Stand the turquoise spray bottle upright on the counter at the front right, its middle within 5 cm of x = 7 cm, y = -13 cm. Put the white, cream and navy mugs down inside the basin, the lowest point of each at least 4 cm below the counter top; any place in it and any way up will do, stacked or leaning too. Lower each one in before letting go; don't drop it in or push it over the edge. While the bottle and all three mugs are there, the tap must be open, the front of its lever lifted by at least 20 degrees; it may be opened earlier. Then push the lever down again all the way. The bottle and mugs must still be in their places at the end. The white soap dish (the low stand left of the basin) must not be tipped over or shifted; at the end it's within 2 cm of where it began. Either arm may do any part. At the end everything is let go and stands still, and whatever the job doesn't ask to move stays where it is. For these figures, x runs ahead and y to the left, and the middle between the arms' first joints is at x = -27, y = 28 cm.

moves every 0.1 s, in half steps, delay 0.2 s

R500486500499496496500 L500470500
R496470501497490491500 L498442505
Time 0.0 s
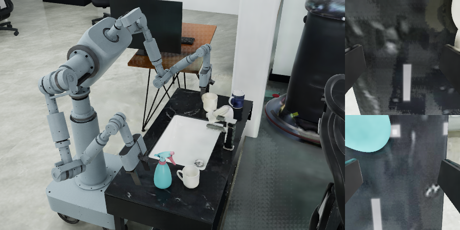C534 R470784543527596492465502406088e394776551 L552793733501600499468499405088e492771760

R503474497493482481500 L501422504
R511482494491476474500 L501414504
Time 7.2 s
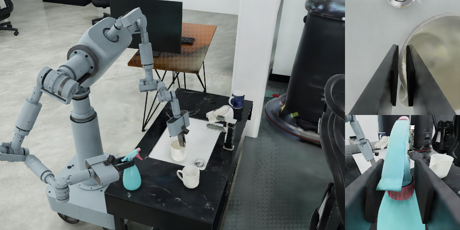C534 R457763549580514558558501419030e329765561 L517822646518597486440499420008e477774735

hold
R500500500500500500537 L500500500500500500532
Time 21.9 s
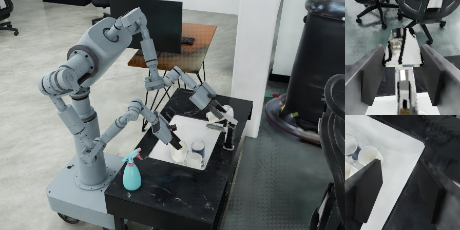C534 R510773586559580509515500401040e411778591 L565753621571562468458501409040e489757713

L497502499495500491500
L494508502491500482500
L489520506487500471500
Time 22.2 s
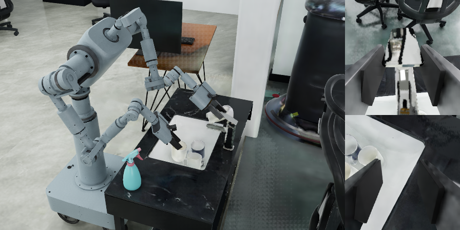C534 R510773586559580509515500401040e411778591 L565753621573560467459500409040e488758715

L486530507484502461500e478560587
L486540509485502459500e472558589
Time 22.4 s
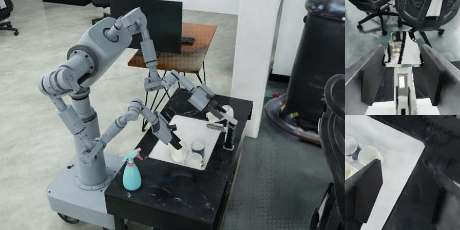C534 R510773586559580509515500401040e411778591 L565754621580549464459499409040e486764721

L488546509484500457500
L491544505490500465500
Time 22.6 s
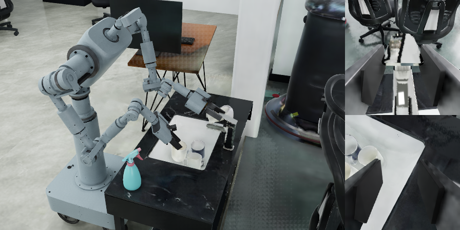C534 R510773586559580509515500401040e411778591 L564756621586532460459498409040e483769730

L496538506494500477500
L499520503498500488500e472514512
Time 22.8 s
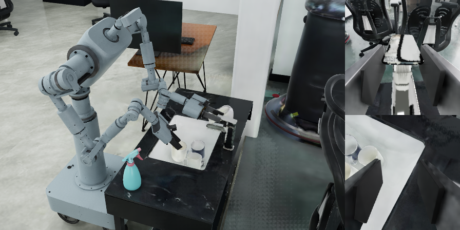C534 R510773586559580509515500401040e411778591 L563759622590516459459499409040e482773736

L499510503e474510499
L499510503
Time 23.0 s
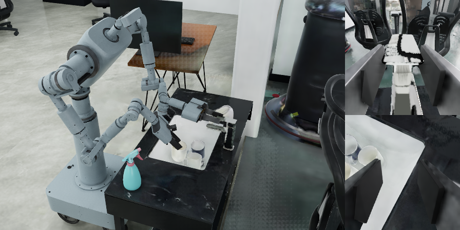C534 R510773586559580509515500401040e411778591 L563759622591510459459498409040e480774738

L500506500
L498506501
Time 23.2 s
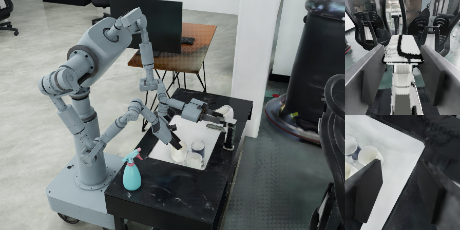C534 R510773586559580509515500401040e411778591 L563759622591510459459499409040e479775738

L498508501
L498508501
L500506500
L500506500503500501522
L498508501503500501522
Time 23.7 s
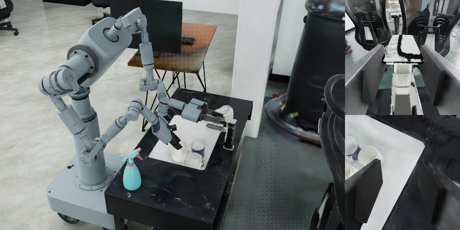C534 R510773586559580509515500401040e411778591 L563759622591510459459499409040e478775738

L496504501500500500509
Le473508497
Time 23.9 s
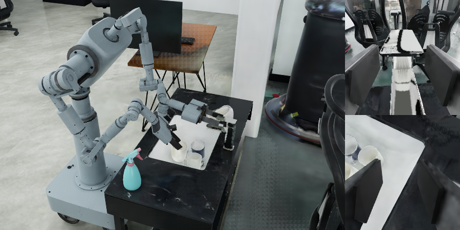C534 R510773586559580509515500401040e411778591 L563762621590512459458500409061e478775738

L480496509e458514500
L461494521
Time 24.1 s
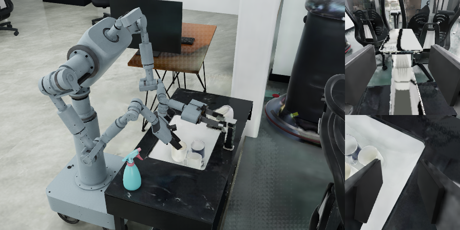C534 R510773586559580509515500401040e411778591 L562762621590511458458501409061e476776738

L444488527
L434482530
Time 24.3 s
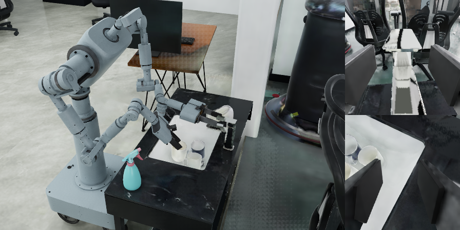C534 R510773586559580509515500401040e411778591 L558761623590511458458500409061e472777739

L443484525e441518513
L456486520e441514506
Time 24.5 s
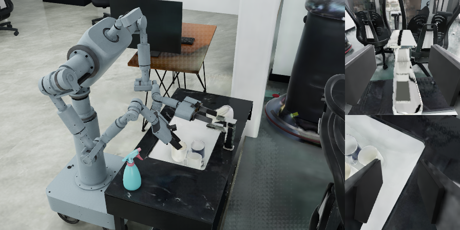C534 R510773586559580509515500401040e411778591 L551759627590511459458500409061e467779741

L478494510
L494500502
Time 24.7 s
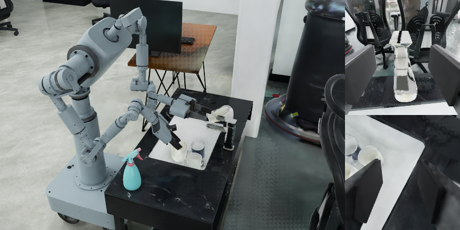C534 R510773586559580509515500401040e411778591 L546757629590511458458501409061e462781742

hold
hold
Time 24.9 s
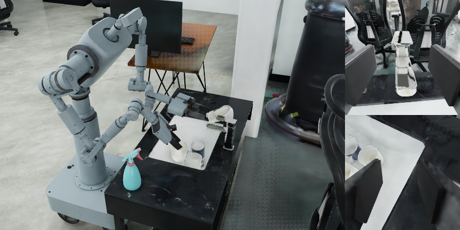C534 R510773586559580509515500401040e411778591 L545757629590511458458500409061e460781742

hold
hold
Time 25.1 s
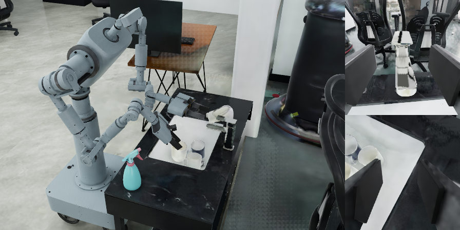C534 R510773586559580509515500401040e411778591 L545757629590511458458500409061e460781742

hold
hold
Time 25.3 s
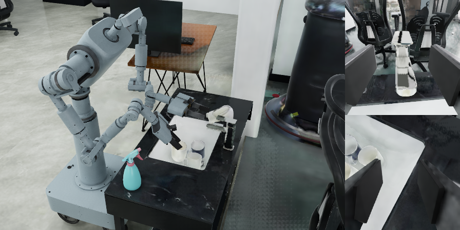C534 R510773586559580509515500401040e411778591 L545757629590511458458500409061e460781742

hold
hold
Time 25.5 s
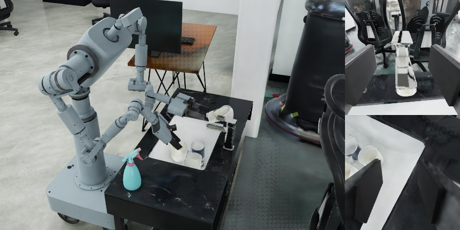C534 R510773586559580509515500401040e411778591 L545757629590511458458500409061e460781742

hold
hold
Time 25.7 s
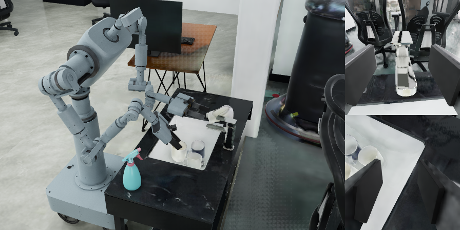C534 R510773586559580509515500401040e411778591 L545757629590511458458500409061e460781742

hold
hold
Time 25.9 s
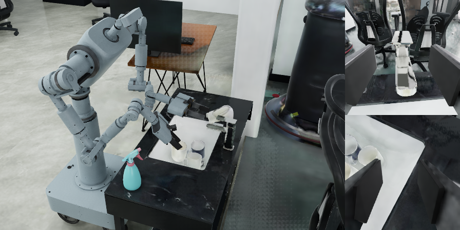C534 R510773586559580509515500401040e411778591 L545757629590511458458500409061e460781742

done
